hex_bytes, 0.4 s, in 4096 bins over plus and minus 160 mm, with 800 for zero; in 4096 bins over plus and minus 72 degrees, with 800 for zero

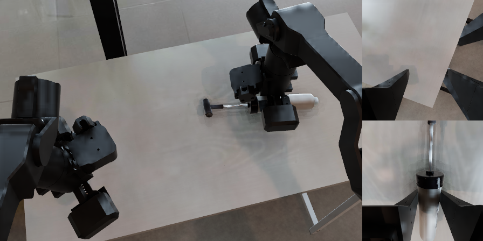R 178 732 413, 1 100 -3, -7 3 100, 30. L -148 631 213, 21 96 19, 55 5 -84, 66. Camera 759, 0 89 46, 100 0 0

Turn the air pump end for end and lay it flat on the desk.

8018008668028037F1C868008008008008008003B6
